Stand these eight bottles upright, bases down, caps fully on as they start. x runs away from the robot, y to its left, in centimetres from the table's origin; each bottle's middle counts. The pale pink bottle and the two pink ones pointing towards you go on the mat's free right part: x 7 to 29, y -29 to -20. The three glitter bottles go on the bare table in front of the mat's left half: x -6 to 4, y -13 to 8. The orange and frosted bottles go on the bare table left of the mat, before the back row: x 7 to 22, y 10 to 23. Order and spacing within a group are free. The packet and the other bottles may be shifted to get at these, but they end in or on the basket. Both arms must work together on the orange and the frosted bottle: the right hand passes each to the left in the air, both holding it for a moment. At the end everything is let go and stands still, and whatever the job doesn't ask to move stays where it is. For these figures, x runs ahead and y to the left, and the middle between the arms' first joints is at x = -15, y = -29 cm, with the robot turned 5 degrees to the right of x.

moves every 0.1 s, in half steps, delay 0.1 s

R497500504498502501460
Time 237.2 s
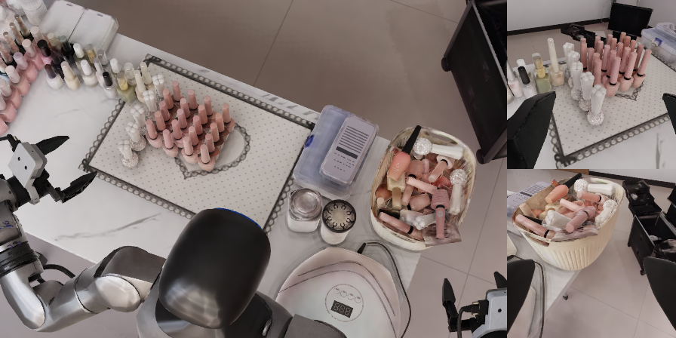C568 R586796321485531594599508513082e549791265 L425792372575524562564496423082e414788307

R498498508498506501460
R489496518492510502460
R482496524489512504470e497490483
R467496535478514498482e501486486
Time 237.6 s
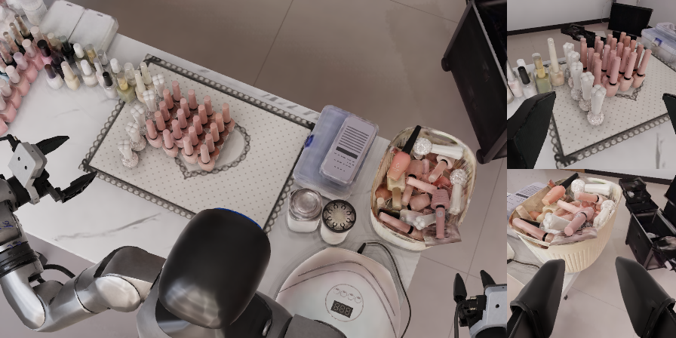C568 R586796322490534594599508508033e548791265 L425792372575524562564496423082e414788307

R454494544472514495493
R452498553469514481500
R457506550465514471500
R471520546472516475500
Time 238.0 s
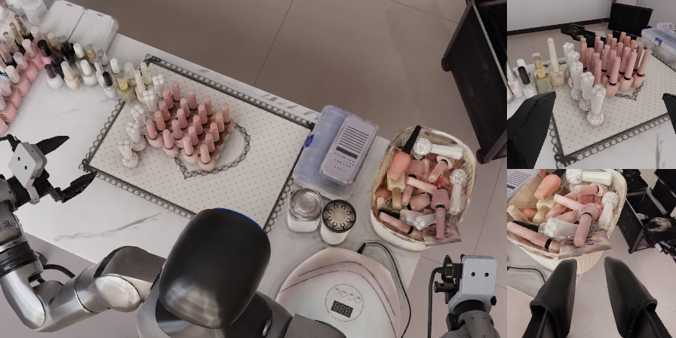C568 R578795331503551586600499497021e550789266 L425792372575524562564496423082e414788307

R485528543478518481500
R499528531487516489500
R502524520490512494500
R505516509494508497500
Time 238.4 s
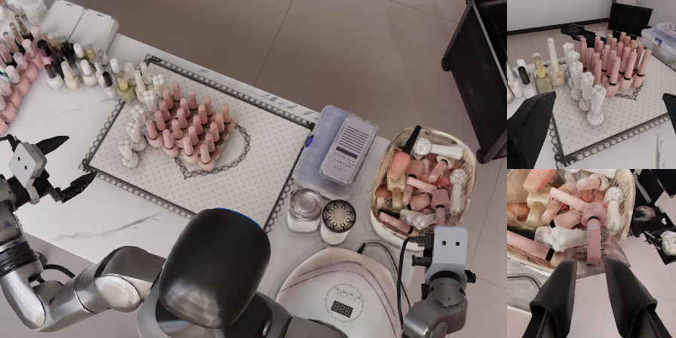C568 R575799338514559580599490490021e553790272 L425792372575524562564496423082e414788307

R505506504
R504500503
R504496503
R504496503
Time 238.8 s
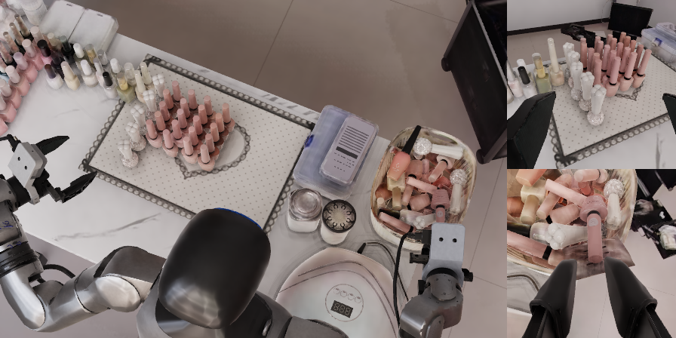C568 R575800338515560579599490489021e553790273 L425792372575524562564496423082e414788307

R504496503
R503498501
hold
hold
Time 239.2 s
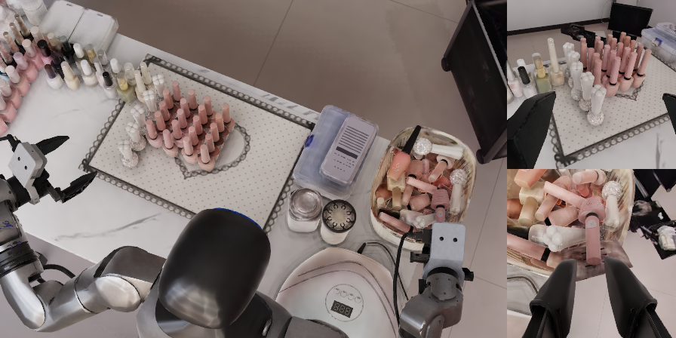C568 R576799338516560579599489489021e553791274 L425792372575524562564496423082e414788307

R503504505501500497500
R505508513500500496500
R506514519501498493500
R508520523500498491500
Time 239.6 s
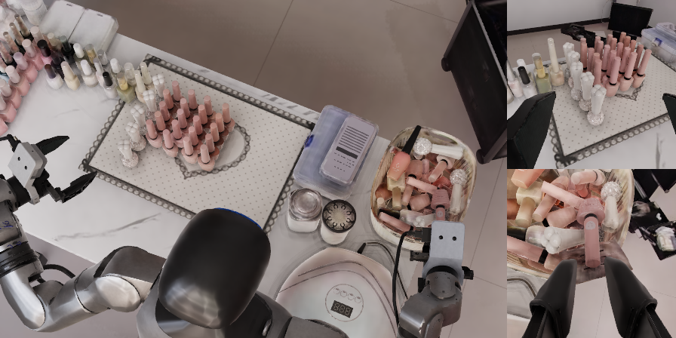C568 R576801340517559579598487489021e552791274 L425792372575524562564496423082e414788307

R507518521499500494500
R506516519
R504512516
R504512516
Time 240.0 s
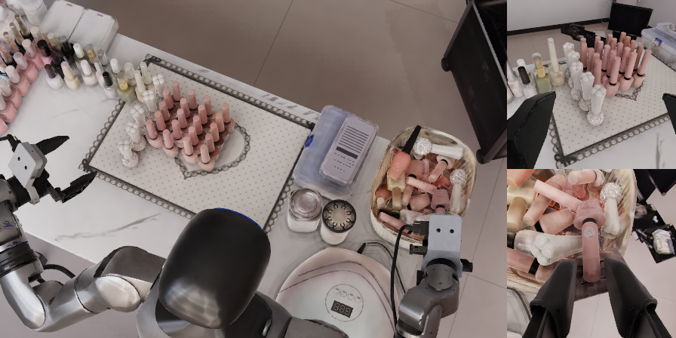C568 R578804343519559578598484489021e552792276 L425792372575524562564496423082e414788307

R501506511
R501502506
R501500502500498500479
R501498502502498499479
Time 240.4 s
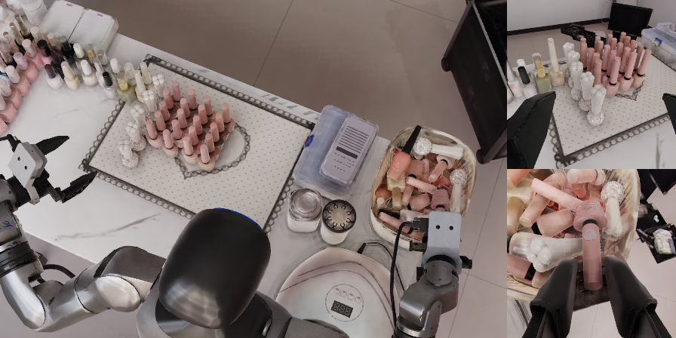C568 R578805344519560578598484489015e552792277 L425792372575524562564496423082e414788307

R499498503502498499485
R498498501502500499485
R500500500500500500485
hold
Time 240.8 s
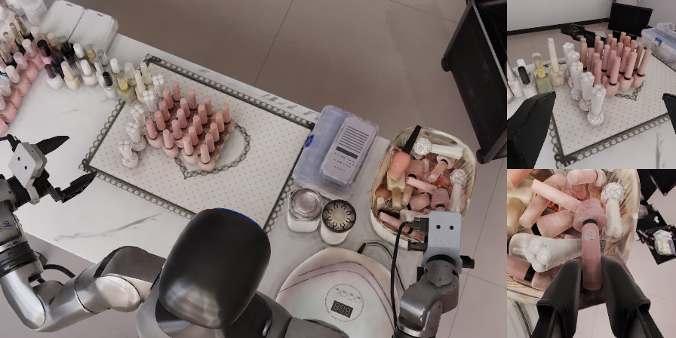C568 R578804344518559579598484489015e552792277 L425792372575524562564496423082e414788307

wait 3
R500494500
R500488500
R500478500
R499470503503498501490
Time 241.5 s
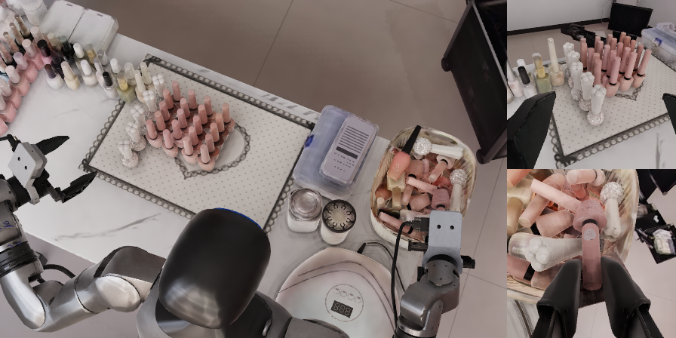C568 R578803344519560578598483489015e553791277 L425792372575524562564496423082e414788307

R498458501503496498490
R497452502507492496490
R495454503507492496490
R495464503506494499490
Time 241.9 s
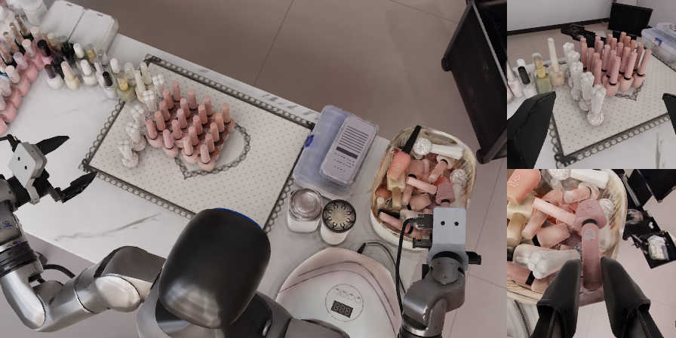C568 R578796344518557580598481492015e555789278 L425792372575524562564496423082e414788307

R495478503
R498490501
R499496503
R499496503
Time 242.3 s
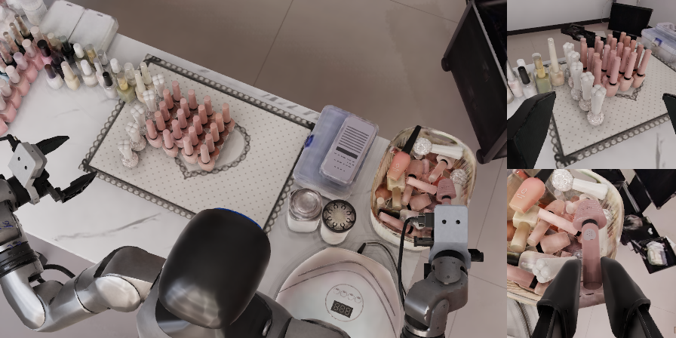C568 R578794344517557581598481492015e556787278 L425792372575524562564496423082e414788307

R499496503
R499496503
hold
hold
hold
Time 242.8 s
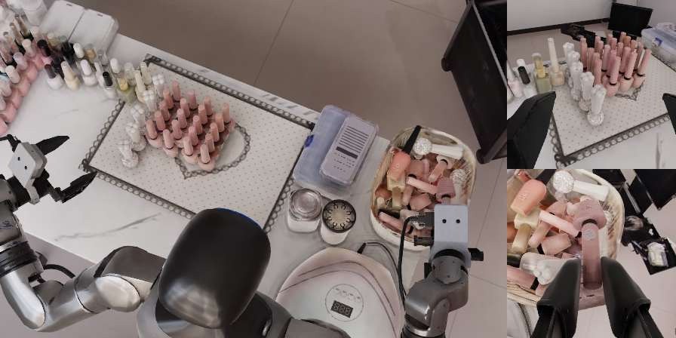C568 R578793345517556581598481493015e556787278 L425792372575524562564496423082e414788307

R494498506502496499490
R487498510501490497490
R468496525501476497490
R450494537502462499490
R428494552503448496490
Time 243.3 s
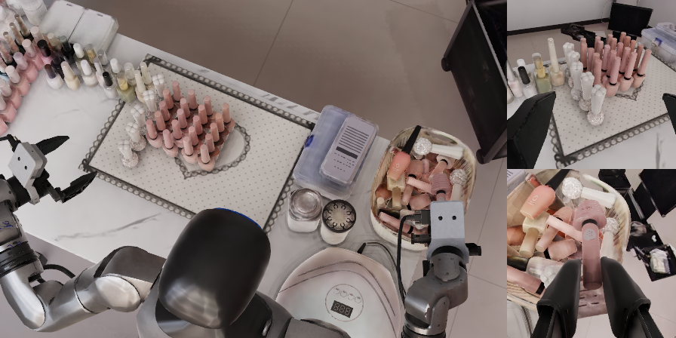C568 R574792348508555583598480504015e557786280 L425792372575524562564496423082e414788307

R414498560503438496490
R405500563502430492490
R402506562500428491490
R401512556500428484490
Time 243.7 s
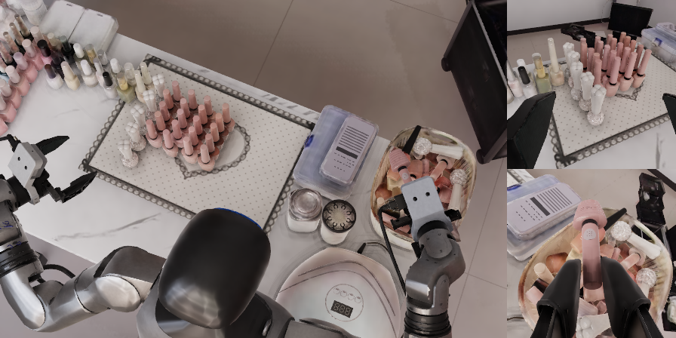C568 R559790360478553582588475540015e560783285 L425792372575524562564496423082e414788307

R403516552500428479490
R411520546500430472490
R414520544502430467490
R416522538502432460490
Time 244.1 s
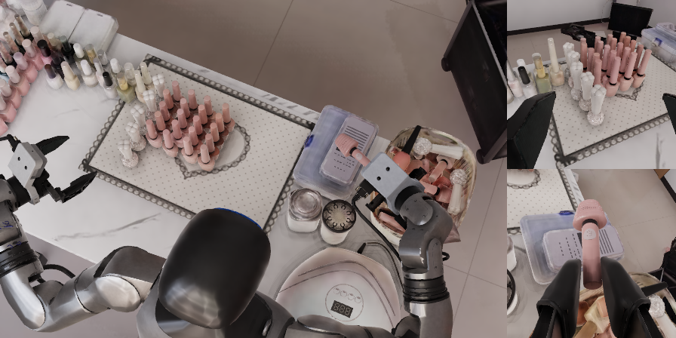C568 R545791368455556570564465569015e560780294 L425792372575524562564496423082e414788307

R418524535502434455490
R425522531502436451490
R429522529503436448490
R434522526505438444490
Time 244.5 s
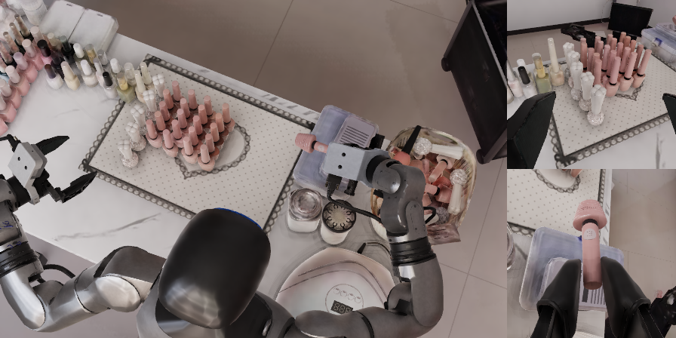C568 R530792375447567551521452585015e558777307 L425792372575524562564496423082e414788307

R439522523506440441490
R447518523510442440490
R447516523509442438490
R452518520509446435490
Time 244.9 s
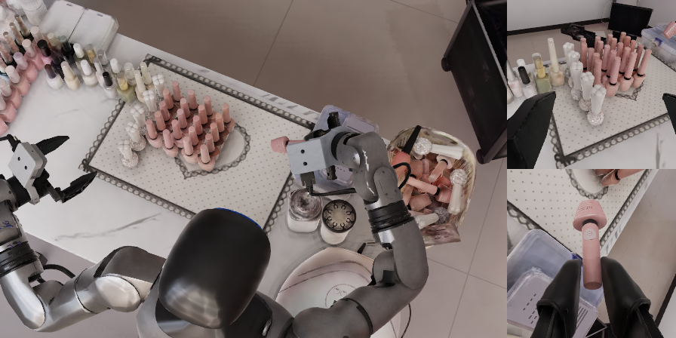C568 R518795380458584536466449579015e551771320 L425792372575524562564496423082e414788307

R453516519511446434490e452452553
R457516517511446434490e449450547
R460518515510448432490
R464524513507452434490
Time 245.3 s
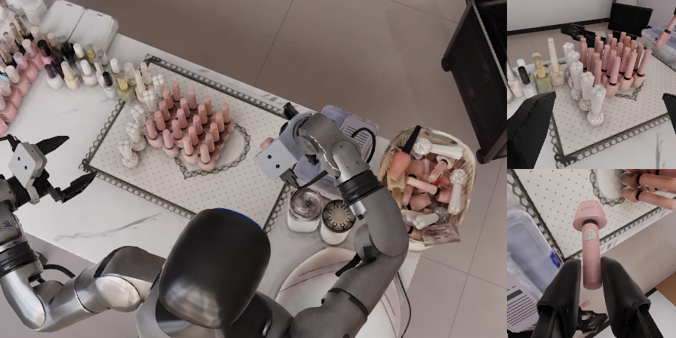C568 R510796383479592532430463561015e543764328 L425792372575524562564496423082e414788307

R472520516508456436490
R479524512505464444490
R487524510504472454490
R496526509501482469490
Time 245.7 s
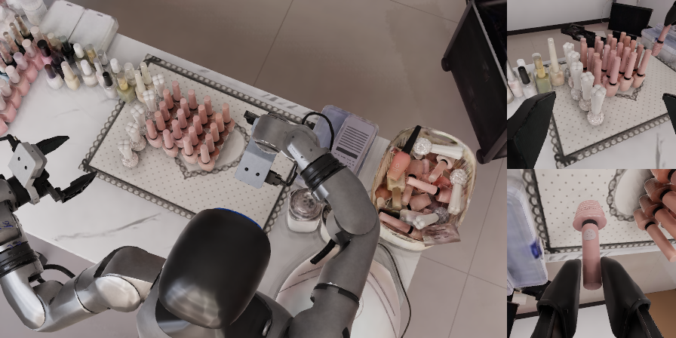C568 R503801384503595532408490538015e533761334 L425792372575524562564496423082e414788307

R495528507500490479490
R498526505500496488490
R498522505501498493490
R500520504
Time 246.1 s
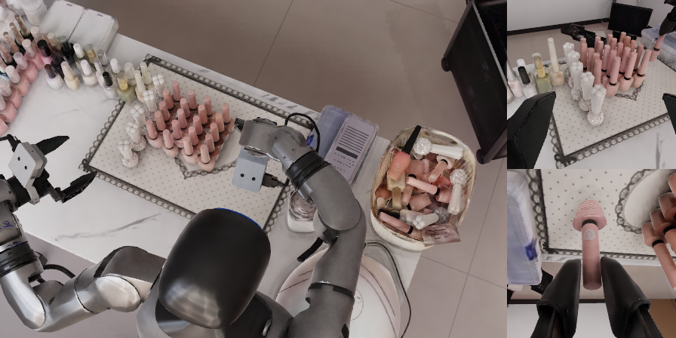C568 R502807385511594532405500532015e528762335 L425792372575524562564496423082e414788307

R499518503
R499514503
R498512501
R497506502
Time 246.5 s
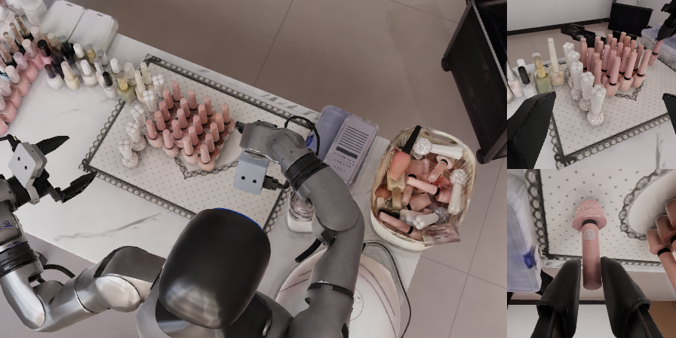C568 R503810385511594531405501532015e527763335 L425792372575524562564496423082e414788307

R497502504e497492502
hold
hold
hold
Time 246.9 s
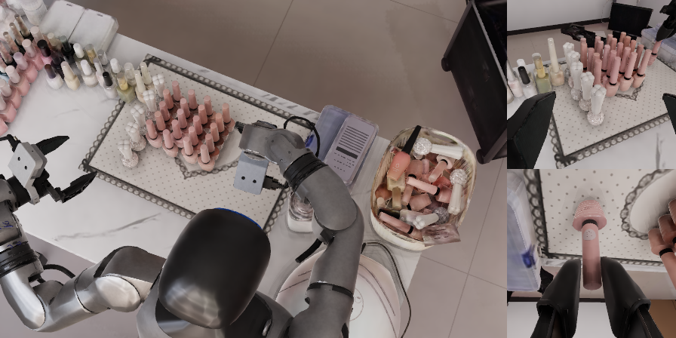C568 R503810386512594533405501531015e527762335 L425792372575524562564496423082e414788307

hold
hold
hold
hold
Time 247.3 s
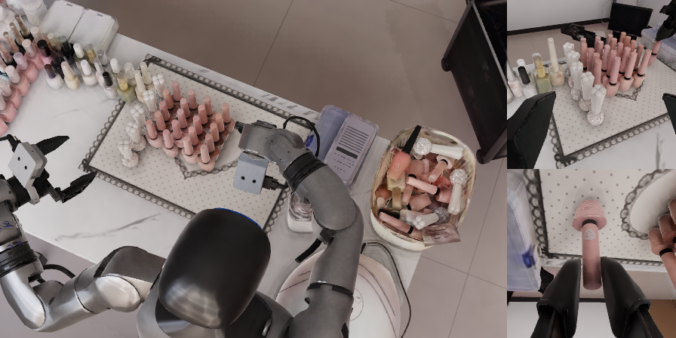C568 R503810386512594533405502532015e527762335 L425792372575524562564496423082e414788307

hold
R497504499
R497508499
R499506498
R499506498
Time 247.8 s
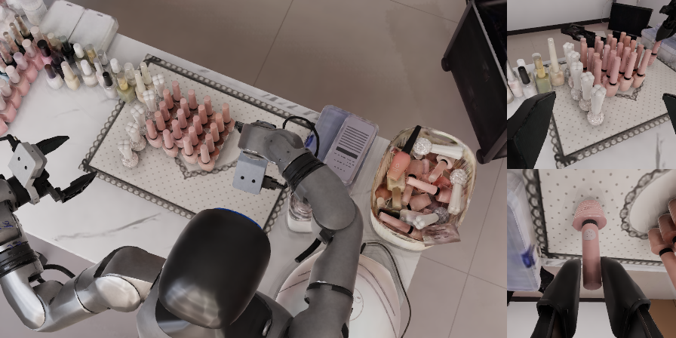C568 R502810386512594533405501532015e527762335 L425792372575524562564496423082e414788307

R499506498500500500514
R502506499500500500513
R502506499500500500511
hold
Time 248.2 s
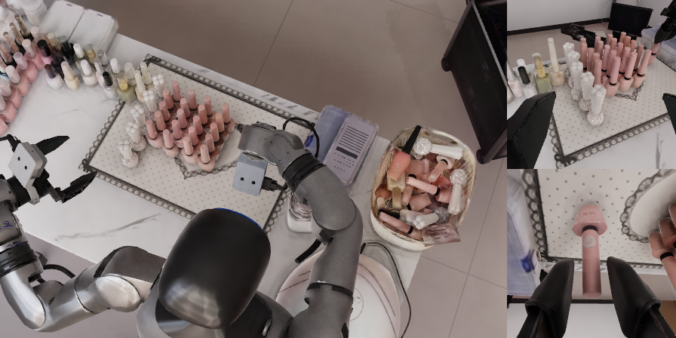C568 R502811385512594532405501532026e527762335 L425792372575524562564496423082e414788307

R504496503
R504498503
hold
R502488499
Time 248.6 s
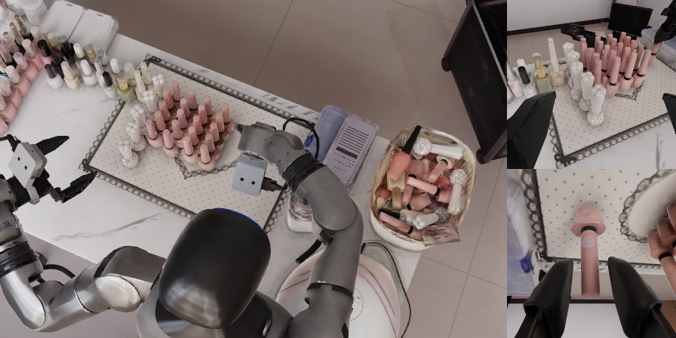C568 R502811385512594532405501532027e527762335 L425792372575524562564496423082e414788307

R500480496
R497460490
R490442487499498503500
R504430482501482493500
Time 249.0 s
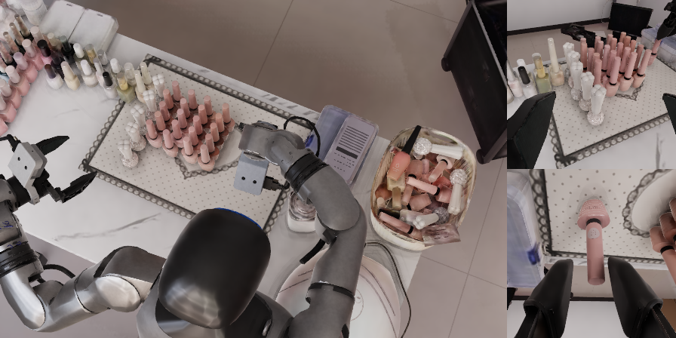C568 R503805385513593533405502532027e529760334 L425792372575524562564496423082e414788307

R516426475502466483500
R551442464497456470500
R573462454489456465500
R592478443482468469500e553452468
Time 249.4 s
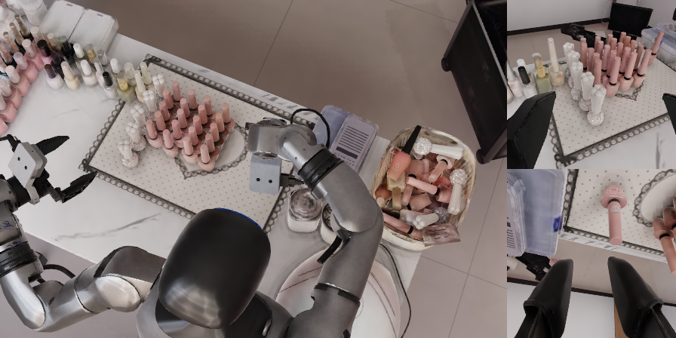C568 R512795380520591536402516514027e536753331 L425792372575524562564496423082e414788307

R604482439476480474500e554452461
R607490433474500490500
R601498431473512501500
R599494435481530511500
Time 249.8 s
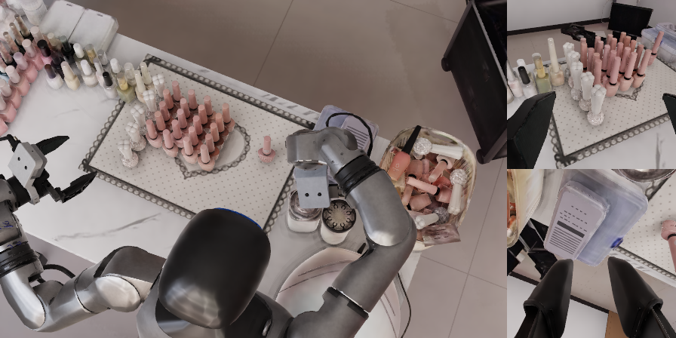C568 R532792370529592525404528509027e546747324 L425792372575524562564496423082e414788307

R593496436484540516500
R587500439489552522500e543482441
R582502442492560527500e536484441
R578504447497566527500
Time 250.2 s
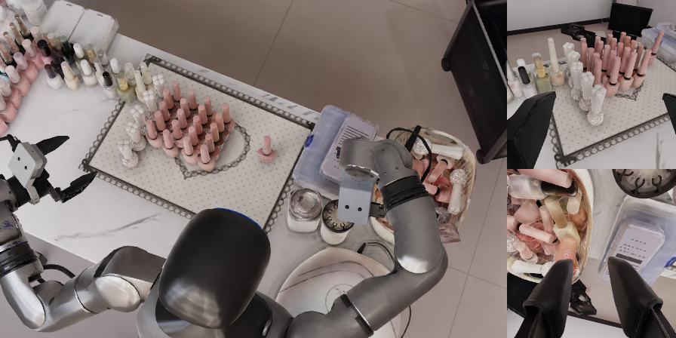C568 R550790359525596511409520535027e555745314 L425792372575524562564496423082e414788307

R574508449500572528500
R568508457502570520500
R556514461500564516500
R539522471496550509500
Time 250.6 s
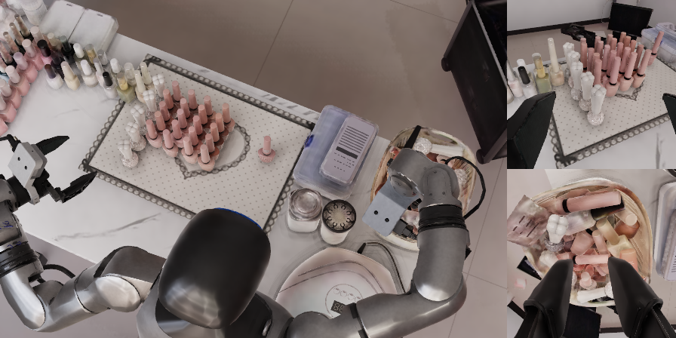C568 R563791351517599504429509570027e559744306 L425792372575524562564496423082e414788307

R532528475491542505500
R517528486489528501500
R510526490489520501500e493496513
R501516497494510501500e494492510
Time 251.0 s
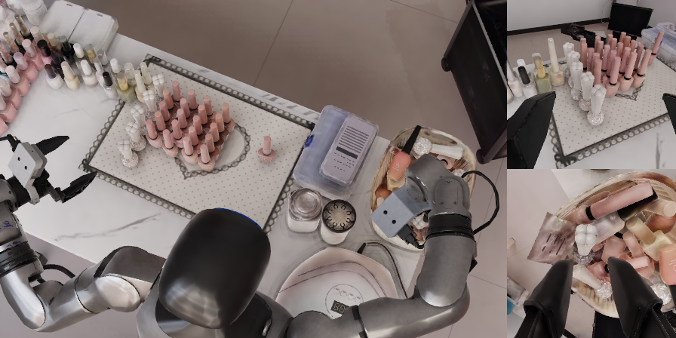C568 R568796348516599495443513581027e560745304 L425792372575524562564496423082e414788307

R501510497497506502500
R499504498
hold
hold
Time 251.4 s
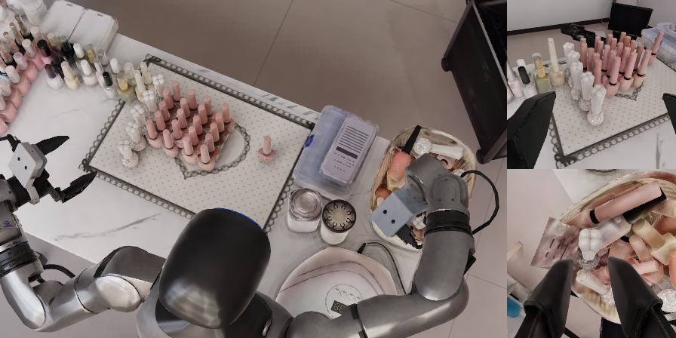C568 R568797348516598493445515582027e560745305 L425792372575524562564496423082e414788307

hold
hold
hold
hold
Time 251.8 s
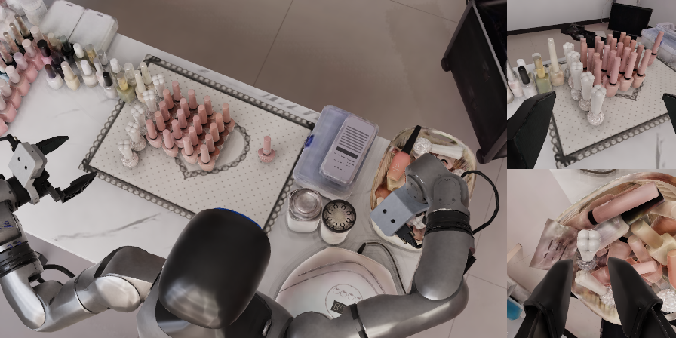C568 R568797348515599494445514583027e560745305 L425792372575524562564496423082e414788307

R500506500
R502514499499500498500
R505522497498498497500
R508530493496498493500
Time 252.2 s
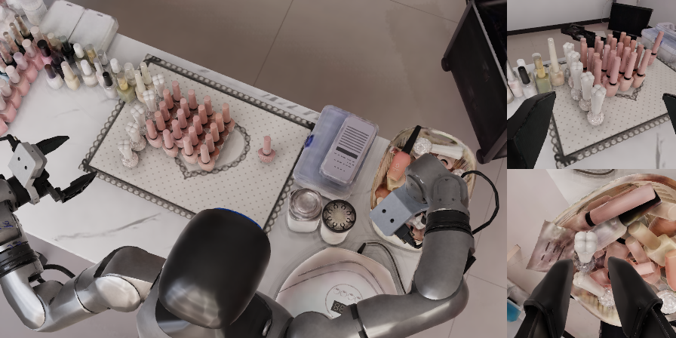C568 R567798348514599494445513583027e560745305 L425792372575524562564496423082e414788307

R510528494496498493500
R509526495497498495500
R509524495
R509520495
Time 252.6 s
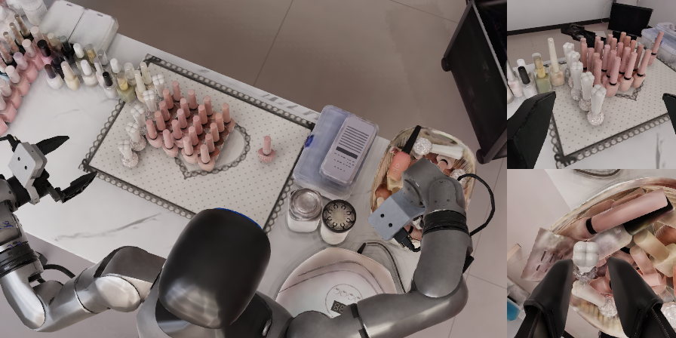C568 R568802348516598493444515582027e560746306 L425792372575524562564496423082e414788307

R507518496
R507518496
R505514497
R505508497
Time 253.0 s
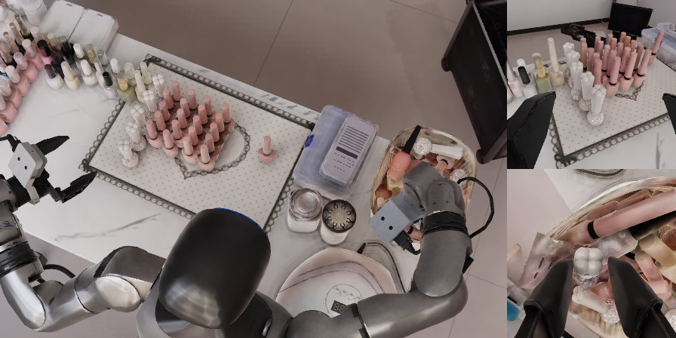C568 R568805347516598493444515582027e560747306 L425792372575524562564496423082e414788307

R505504497498500497473
R505504497498500497473
R505504497499500498478
R505504497499500498478
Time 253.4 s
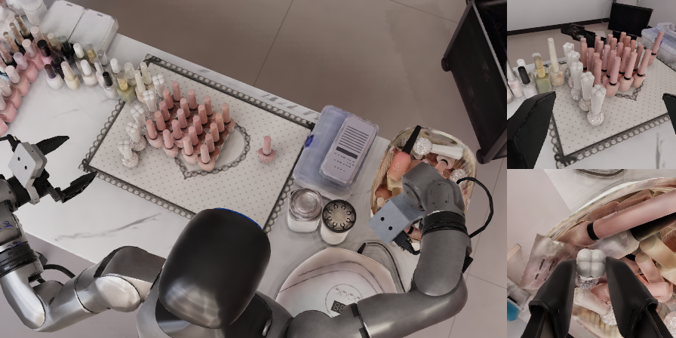C568 R568805347516598493444515582022e560747306 L425792372575524562564496423082e414788307

R505502497499500498478
R505502497
R503502498
R501496497
R497490499
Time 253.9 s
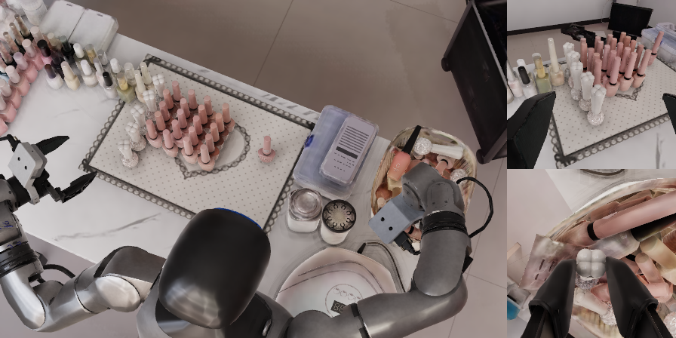C568 R568805347517598493444516581022e560747306 L425792372575524562564496423082e414788307

R496478500
R495466503502500499490
R489450509508498502490
R484440512511498503490
